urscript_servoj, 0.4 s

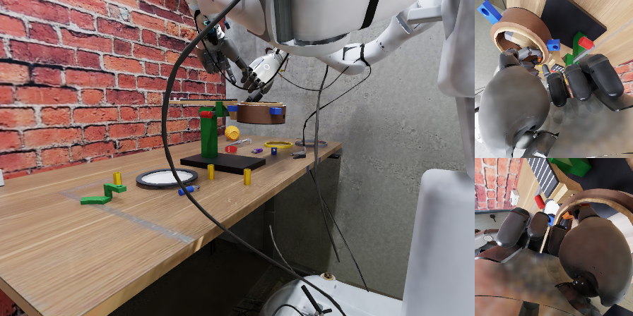R joints -1 -46 -54 -116 -64 54 25, 487 25 222, 71 1 -70, 1 -100 -1, 11, tips -59 -153 225, -58 -172 225, -30 -140 134, -6 -137 139, 10 -146 127. L joints 30 54 14 -112 -2 -7 -60, 468 119 299, -34 -31 -89, 88 -43 -19, 53, tips -66 140 220, -64 204 220, -28 153 120, -7 157 116, 12 161 110. Camera 28 820 242, 52 -83 -22, -85 -53 0
servoj([-0.0231, -0.8113, -0.9347, -2.0263, -1.1131, 0.9418, 0.4437]) # right
rq_move(225) # right
set_thumb([-0.059, -0.153, 0.225]) # right
set_index([-0.058, -0.172, 0.225]) # right
set_middle([-0.030, -0.140, 0.134]) # right
set_ring([-0.006, -0.137, 0.139]) # right
set_little([0.010, -0.146, 0.127]) # right
servoj([0.5171, 0.9507, 0.2469, -1.9591, -0.0262, -0.1263, -1.0437]) # left
rq_move(113) # left
set_thumb([-0.066, 0.140, 0.220]) # left
set_index([-0.064, 0.204, 0.220]) # left
set_middle([-0.028, 0.153, 0.120]) # left
set_ring([-0.007, 0.157, 0.116]) # left
set_little([0.012, 0.161, 0.110]) # left

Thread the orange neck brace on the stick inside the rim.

servoj([-0.0213, -0.8102, -0.9348, -2.0194, -1.1211, 0.9398, 0.4437]) # right
rq_move(255) # right
set_index([-0.058, -0.171, 0.225]) # right
rq_move(106) # left
